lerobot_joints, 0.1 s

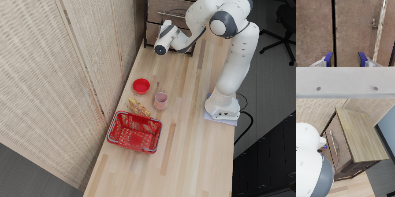R joints -19 8 -7 -139 -102 123 100, 416 -366 240, 1 -94 -34, -1 34 -94, 50. Camera 252 772 1226, 13 -51 -85, -97 -26 0
{"j1.pos": -19.4, "j2.pos": 7.9, "j3.pos": -7.5, "j4.pos": -138.9, "j5.pos": -101.6, "j6.pos": 122.9, "j7.pos": 99.8, "grip.pos": 63}

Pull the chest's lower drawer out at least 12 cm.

{"j1.pos": -17.2, "j2.pos": 11.5, "j3.pos": -5.8, "j4.pos": -139.9, "j5.pos": -99.5, "j6.pos": 119.4, "j7.pos": 104.9, "grip.pos": 62}
